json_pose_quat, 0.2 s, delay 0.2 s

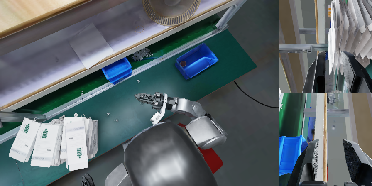R 199 -34 229, 67 75 -1, 1 0 100, 31. L 37 287 154, 100 -8 1, 1 0 -100, 20. Camera 112 7 717, 19 -11 -97, -50 -87 0
{"right": {"position": [0.199, -0.034, 0.229], "rotation": [0.250, 0.255, 0.662, 0.659], "gripper": 0.031}, "left": {"position": [0.037, 0.287, 0.154], "rotation": [0.483, -0.478, 0.518, -0.520], "gripper": 0.020}}

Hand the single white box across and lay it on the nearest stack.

{"done": true}
